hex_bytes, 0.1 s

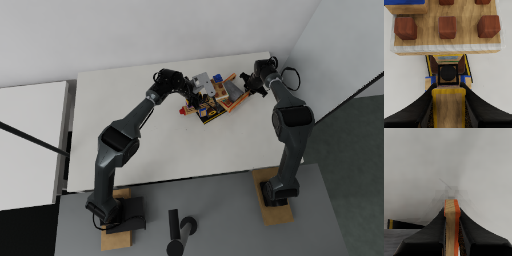R 252 872 522, -3 100 2, 68 4 -73, 15. L 13 772 438, 43 89 16, 35 0 -94, 31. Camera 908, -2 93 37, 100 2 0

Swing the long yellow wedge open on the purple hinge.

800800800800800800FFF800800800800800800B2C
